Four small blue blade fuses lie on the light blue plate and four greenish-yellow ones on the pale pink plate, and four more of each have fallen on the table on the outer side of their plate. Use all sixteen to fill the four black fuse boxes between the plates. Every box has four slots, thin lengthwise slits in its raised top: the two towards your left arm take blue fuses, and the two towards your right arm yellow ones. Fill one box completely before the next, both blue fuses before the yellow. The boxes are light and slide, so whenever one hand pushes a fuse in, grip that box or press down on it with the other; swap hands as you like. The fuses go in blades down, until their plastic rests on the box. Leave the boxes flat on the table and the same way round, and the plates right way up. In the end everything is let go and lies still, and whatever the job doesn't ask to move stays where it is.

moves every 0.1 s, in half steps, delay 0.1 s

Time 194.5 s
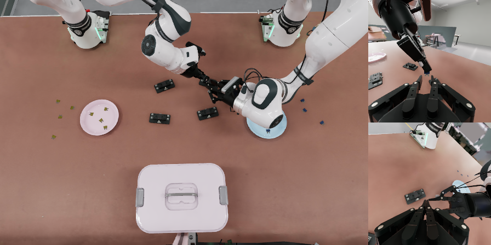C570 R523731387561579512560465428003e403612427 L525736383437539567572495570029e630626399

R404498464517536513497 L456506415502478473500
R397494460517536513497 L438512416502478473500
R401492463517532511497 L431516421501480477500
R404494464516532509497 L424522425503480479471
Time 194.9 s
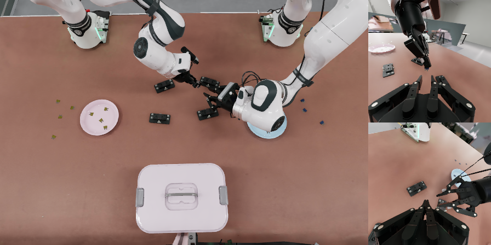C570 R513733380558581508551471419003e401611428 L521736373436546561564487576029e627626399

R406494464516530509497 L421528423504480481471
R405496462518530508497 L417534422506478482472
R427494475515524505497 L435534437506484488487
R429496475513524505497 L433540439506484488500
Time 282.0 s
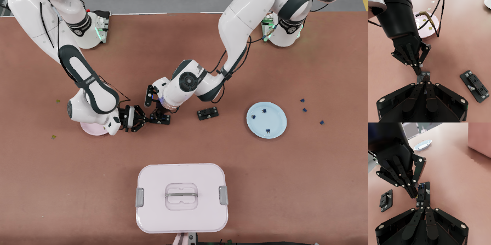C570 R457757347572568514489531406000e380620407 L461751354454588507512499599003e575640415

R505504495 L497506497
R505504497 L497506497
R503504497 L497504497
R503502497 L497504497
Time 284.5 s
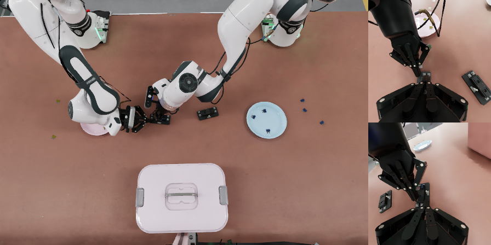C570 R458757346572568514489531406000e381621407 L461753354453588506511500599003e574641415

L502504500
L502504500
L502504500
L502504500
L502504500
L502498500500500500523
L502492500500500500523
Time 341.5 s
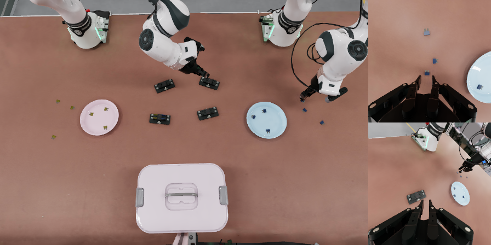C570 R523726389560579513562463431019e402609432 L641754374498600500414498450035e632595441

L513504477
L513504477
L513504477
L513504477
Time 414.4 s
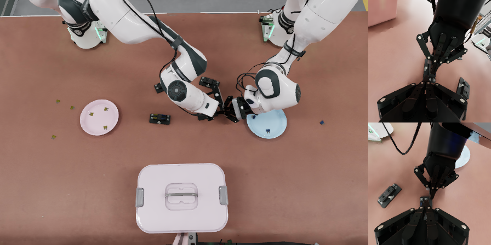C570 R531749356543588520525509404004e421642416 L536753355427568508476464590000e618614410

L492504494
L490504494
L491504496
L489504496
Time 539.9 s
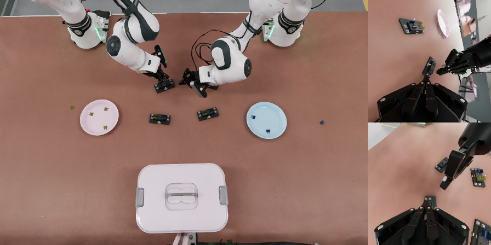C570 R476747400545588519537501407004e391601437 L491747393425564519448426544000e595613421

R500512500 L464528504461518507500
R500510500 L467526501462518504500
R500508500 L471526498466516504500
R502508498 L473524498464516504500
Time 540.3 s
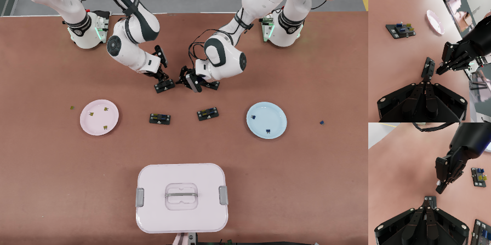C570 R476748400544588519538501407004e391601437 L487750394424564513455435561000e592615422

R502506498 L479522497472512502500
R502506500 L481522496466514502500
R502506500 L480524494459518501500
R502506500 L484522493465516500500
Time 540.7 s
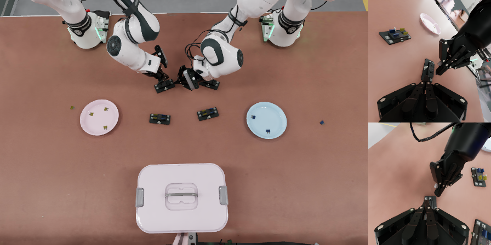C570 R476748400544588519538501407004e391601437 L484751395423564507460444572000e589616422

R502506500 L485522497471514498500
R502506498 L488520494475512497500
R502506500 L492518494479508499500
R502506500 L494516493485506499500
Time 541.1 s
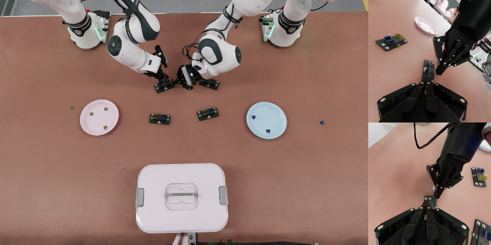C570 R476748400544588518538501407004e392601437 L483752395423564503464453581000e587617424

R502504498 L495516495491504498500
L495514495493504497500
L495514495493504497500
L495514497493504497500
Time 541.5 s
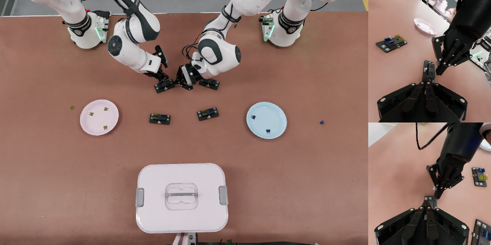C570 R476748400543588518538501407004e392602436 L483752394423564502465455582000e586617424

L495514497493504497500
L495514497493504497500
L495514497493504497500
L497516497493504497500
L495514497
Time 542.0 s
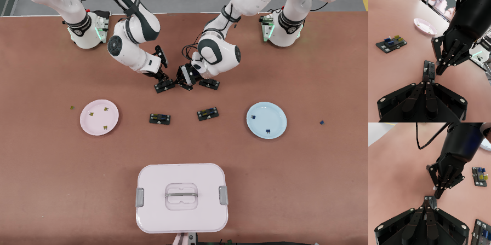C570 R476748400543588518538501407004e392602436 L483752394423564502465456583000e586617424

L498512498
L498508498
L500504498
L500504498
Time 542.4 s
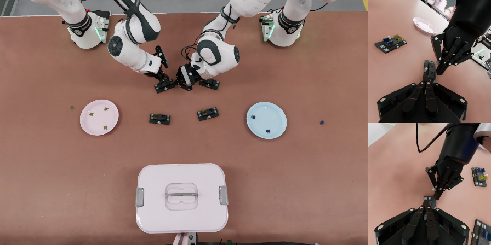C570 R476748399543588518538501407004e392602436 L482754394424565502466457584000e585618424

hold
hold
hold
hold
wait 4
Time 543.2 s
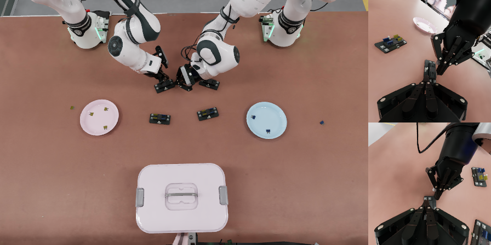C570 R476748399543588518538501407004e392602436 L482754394424565502466458584000e585618424

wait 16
R498502502 L497504503
R498504502 L495510505
R498506502 L495514505
R498508502 L495518503
R498510502 L496520499
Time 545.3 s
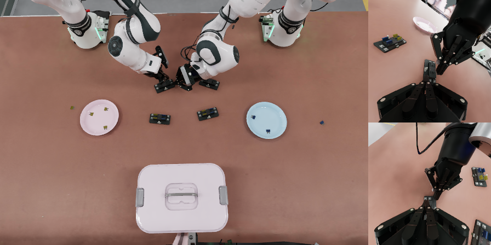C570 R476749399543588518538501407004e392602436 L482755395424565501466458584000e585619424

R500510500 L495520497
R500510500 L495518497
R500510500 L496516499
R502510500 L494512499
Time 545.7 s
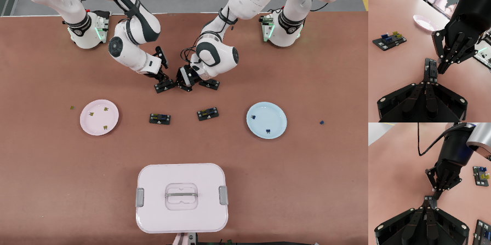C570 R476750400543588519538501407004e392602435 L482757394424565501465458584000e584620423

R502508500 L496510499
R504508499 L496510501
R504508499 L496508501
R503506497 L496508501
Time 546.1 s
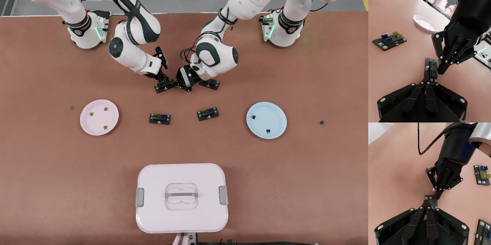C570 R475751400542589519537502407004e393603435 L482757394424565501465459584000e584620423

R505506497 L496508501
R505506497 L496508501
R505506497 L496506501
R505506497 L496506501
R506506499 L498506500
R506506499 L498506500
R506506499 L498506500
R506506499 L498504500
R506508499 L498504500
R504508499 L498506500
R502508502 L498504500
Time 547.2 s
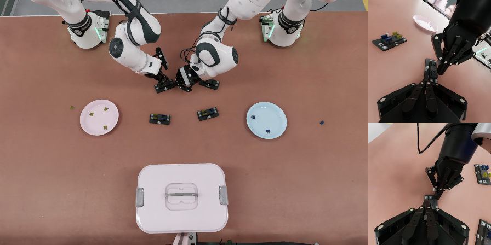C570 R475751400542589518538501407004e393603434 L482757394424565501465459584000e583620423

R502508502 L498504500
R501508504 L498506500
R502508502 L498504500
R504508499 L498504502
R505510497 L498506502
R507510496 L498504502
R507512496 L498504502
R506516499 L498504502
R504516499 L498504502
R504514499 L498504502
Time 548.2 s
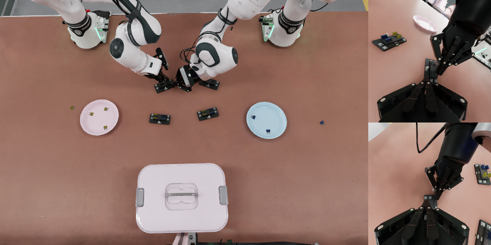C570 R475753400542589518537501407004e393604433 L482757394424565501466459584000e583620423

R506508499 L500506502
R506506499 L500506502
R506506499 L500506502
R506504499 L502506502
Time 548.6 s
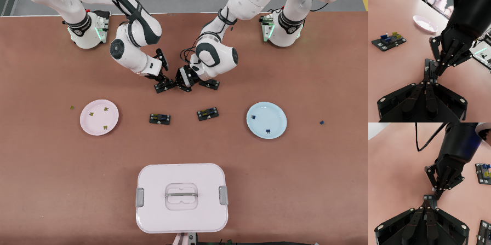C570 R475753400542589518537501407004e394604433 L481757394424565501466458584000e583620423

R506504499 L502504502
R506504499 L502504502
R506504499 L502504502
R506504499 L502504502
R506504499 L502504502
R506504499 L502504502
R504504499 L502504502
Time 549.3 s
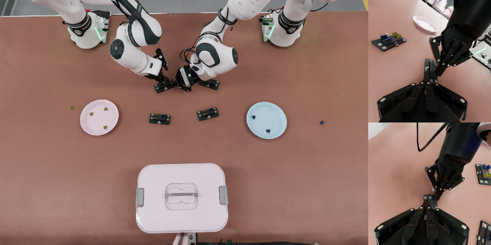C570 R476753400543589518538501408004e394604433 L481757394424565501466458584000e583620423

R504504499 L502504502
R504504499 L502504502
R504504499 L502504502
R502498500500502498522 L502504502
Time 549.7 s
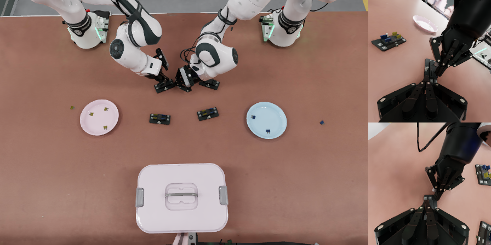C570 R476753400543589518538500408004e394604432 L481757394424565501466458584000e583620423

R500492502500502498522 L502504502
R500490502500502498522 L502504502
R498488500502500500509 L502504502
R496486499 L502504502
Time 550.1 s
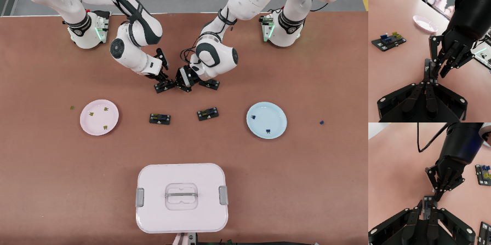C570 R476753400543588518538500407026e394604432 L481757394424565501466458584000e583620423

R496486499 L502504502
R494488499 L502504502
R494488501 L502504502
R494488501 L502504502
R492488502 L502504502
R492488502 L502504502
R492488502 L502504502
R492488502 L502504502
R492488502 L502504502
R492488502 L502504502
R494488501 L502504502
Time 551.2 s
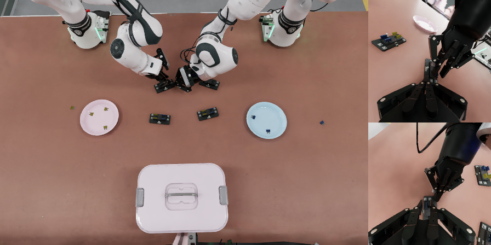C570 R477753400544588518538500407026e394604432 L481757394424565501466458584000e583620423

R494488501 L502504502
R496488501 L502504502
R497490503 L502504502
R497490503 L502504502
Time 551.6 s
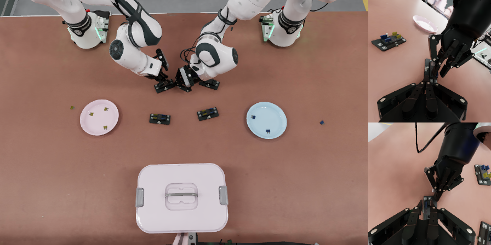C570 R476753400544588519537501407026e393604432 L481757394424565501466458584000e583620423

R497484503 L500500502
R497478503 L500496502
R493466504 L500488502
R489458507 L500482502
R483446508 L510470506
R476438512 L519458512
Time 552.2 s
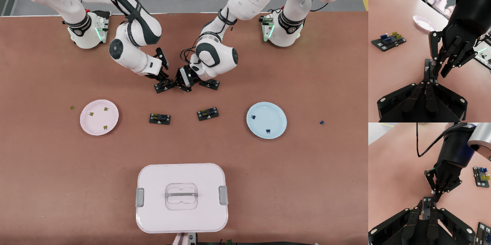C570 R478750399545587519538501408026e392603435 L481757394424565501466458584000e583620423

R472440514497500503500 L530444516
R472446514494498501500 L542430521
R486448511492494500493 L547420518
R500446508491490496493 L548414512
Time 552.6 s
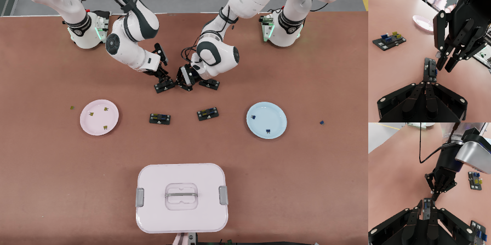C570 R477742399546587518539499408025e390599440 L484755396424565501466459584000e585618425

R525444501488486494493 L562412502509494496535
R542444495488484492500 L579414495518488490535
R555450490488484492500 L595422487522482487534
R564458486488484492500 L609430482519480485522
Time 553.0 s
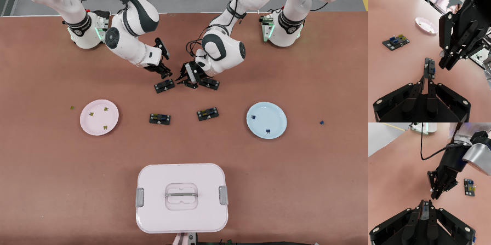C570 R481736399548586517543494410019e389598443 L490749395426567502462455581019e590612428

R562466486488486492500 L607438484517482486510
R565476488490488494500 L610444486515484486500
R567486487490488494500 L610448486515482486500
R571494486492488494500 L611450485513482487500
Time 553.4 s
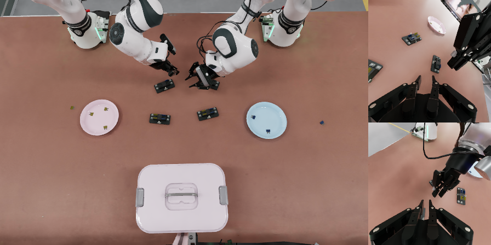C570 R491729396551585515549486414019e389598443 L505744389431573502450451571035e598605431

R557502489495490495500 L587454493510488490500
R560506486493490495500 L587456493510488492500
R564506484491490496500 L590458490512486491500
R574504481490490494500 L603460483514484489500
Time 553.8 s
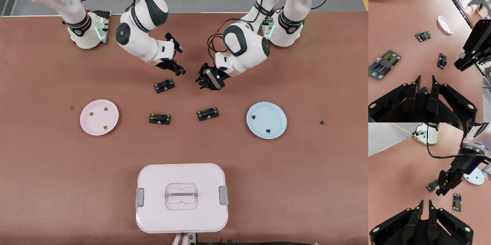C570 R497727395552584516551484416019e391599441 L515743387435576502443450565035e603602434

R562506484491492496500 L585460487510486492500
R562508484491492496500 L588460489508486492500
R564508482491492496500 L592462490510484490500
R569506480490492494500 L602464487511482487500
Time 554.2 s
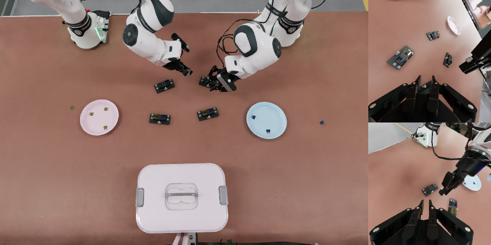C570 R505726394554583516555480419019e393602438 L526742383438579502436449558035e608599437

R560508483491494496500 L582464490508486492500
R556510483491494496500 L586464489508486492500
R554512484490494494500 L590466488510484490500
R555510481488492494500 L601466485511482487500
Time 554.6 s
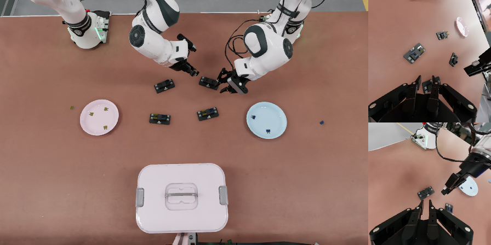C570 R512725392556581515557476421019e396605434 L539741379443582502429450549035e612597440

R546510486491494496500 L582466490508484492500
R542512486491492496500 L586466489508484492500
R538512487488492494500 L590468490508482490500
R540512487486490493500 L599470486510480488500
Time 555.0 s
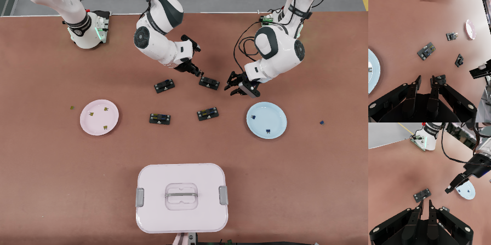C570 R517725390558580515559472424019e398607432 L550741375447585502423451541035e615596441

R535512490488492494500 L580470492506484490500
R532510495490492494500 L582470490508484490500
R528510496490492494500 L586472491508482488500
R526508496488492492500 L597472486510480488500
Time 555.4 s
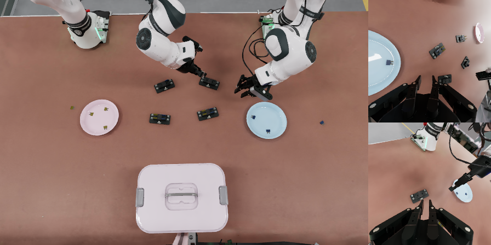C570 R520725389559580514561468428019e399608430 L561741372451587502418453532035e618595442

R521508495490494494500 L580472490506484490500
R518508496493496495500 L582472490506482490500
R514508497 L584474489506482488500
R513508495 L593474487507478486500
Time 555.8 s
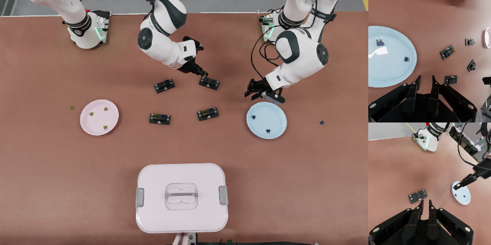C570 R521725389560579513562464430019e400609430 L572741368455589502414456524035e621595442

R512508497 L576474493506482490500
R512508497 L580474490506482490500
R512508497 L584474489506482488500
R512508497 L593476483507478486500
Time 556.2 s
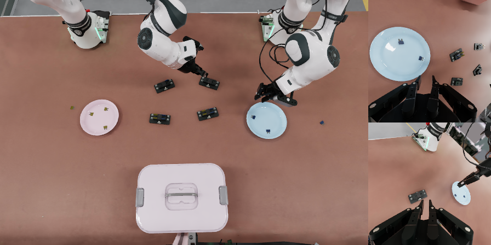C570 R521725389560579513562464431019e400609430 L583742365459591502410460515035e623595442

R512508497 L573474488504482491500
R512508497 L575474485504482491500
R508506498 L578474481504480489500
R505502497 L588476474505478487500
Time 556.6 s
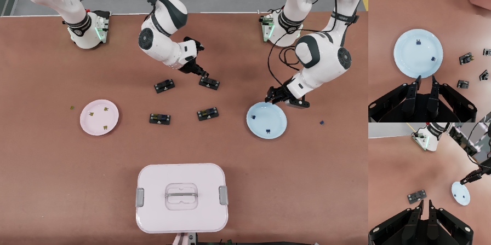C570 R522726389560579512562463431019e400609429 L595743363464593501407464506035e625595441

L569474478504482491500
L571478478504480491500
L576484475504480489500
L588488470505478487500
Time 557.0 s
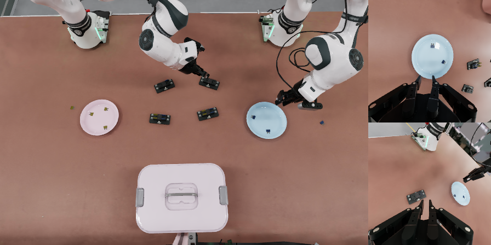C570 R523726389561579512562463431019e400610428 L607742359469595500405469496035e628595441

L570488474504482489500
L572494474506480490500
L577498470506480488500
L589500466507476486500
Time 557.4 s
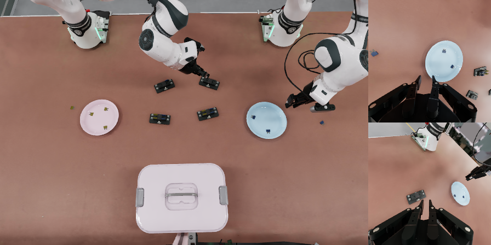C570 R523726389561579512562463431019e400610428 L618743356474596500404474486035e629595439

L572498472506482488500
L573500469504480489500
L575500469504480489500
L587502466505476487500
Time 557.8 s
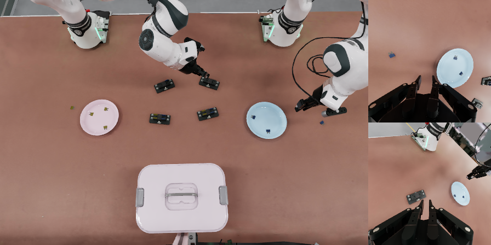C570 R523726389561579512562463431019e400610428 L629745353478598500405479477035e631597435

L571498470504482489500
L575502469503480487500
L577506468503478487500
L586508464503476485500
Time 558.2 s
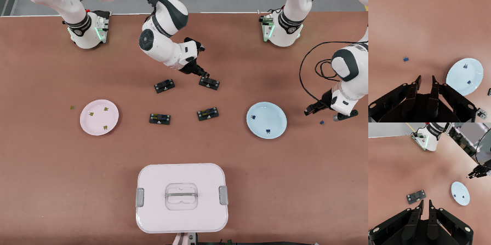C570 R523726389561579512562463431019e400610428 L639746350482598500406483469035e632598431

L567504471501482487500
L565508469501480487500
L557508471499478486500
L557508471499478486500
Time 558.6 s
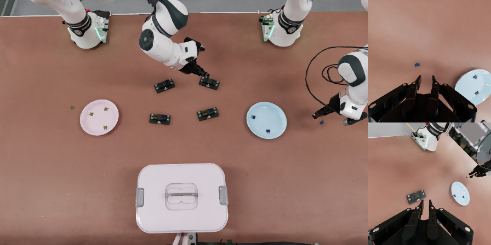C570 R523726389561579512562463431019e400610428 L650750347488599501409489459035e634601426

L547504473499482488500
L540504477499482488500
L534504478497482486500
L530504479497482486500
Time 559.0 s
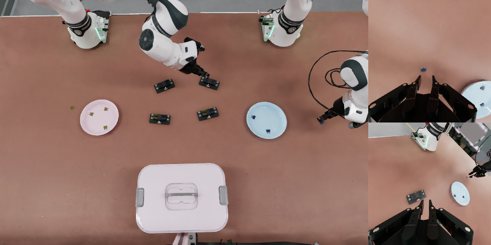C570 R523726389561579512562463431019e400610428 L656753345492600501413494452035e634603423

L524502480497482488500
L520500481497484488500
L516496482496488491500
L513496483496488491500
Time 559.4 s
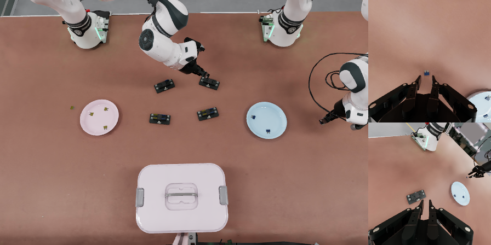C570 R523726389561579512562463431019e400610428 L658755344496600501416497446035e634605420

L511498485496488491500
L509498486496488491500
L507494486496492493500
L505490487496494493500
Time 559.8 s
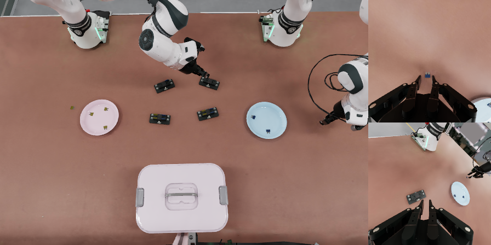C570 R523726389561579512562463431019e400610428 L659757344497600501418498442035e633606419

L505486487497496495500
L505484487497496495500
L505484487497496495500
L506484488497496495500
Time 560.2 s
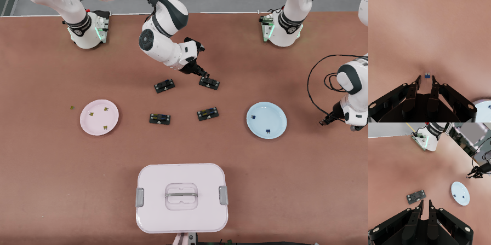C570 R523726389561579512562463431019e400610428 L659757344498600501419499442035e633606419

L504484489497498495500
L504484489497498497500
L504484489497498497500
L504484489497496497500
L504484489497496497500
L504484489497496497500
L504484489497496497500
L504484489
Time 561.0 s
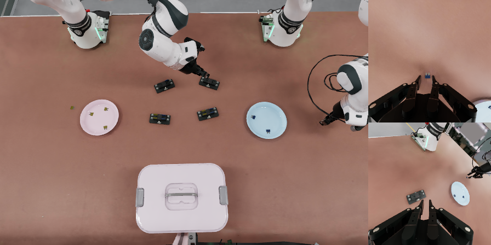C570 R523726389561579512562463431019e400610428 L659757343498600501419499442035e633606419

L504486491
L501488494
L500490498
L498492502
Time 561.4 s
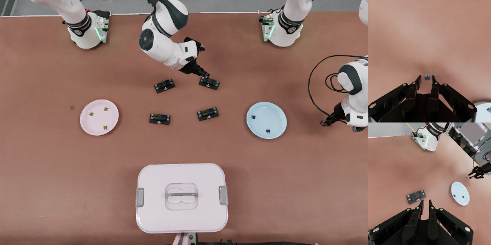C570 R523726389561579512562463431019e400610428 L660756342500600500420500440035e633606419

L498492502
L498492502
L498492502
L498492502
L498492502
L498492502
L498492502
L498492502
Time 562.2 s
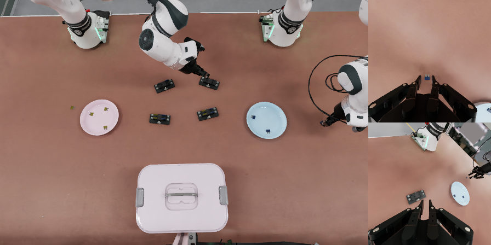C570 R523726389561579512562463431019e400610428 L660756342500600500420500440035e633606419

L499494504
L497496505
L497500507
L498502509
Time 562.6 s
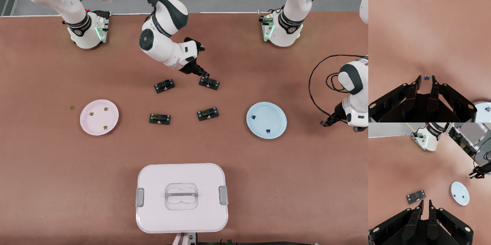C570 R523726389561579512562463431019e400610428 L660755341500600499420500440035e633606419

L498502509
L498502509
L498512509500502500500
L500518508
L499520504
L500524502
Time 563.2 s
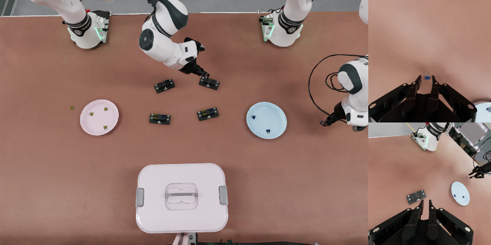C570 R523726389561579512562463431019e400610428 L660756342500600499420500440035e633606419

L500526498
L499528496
L499528494
L501528494
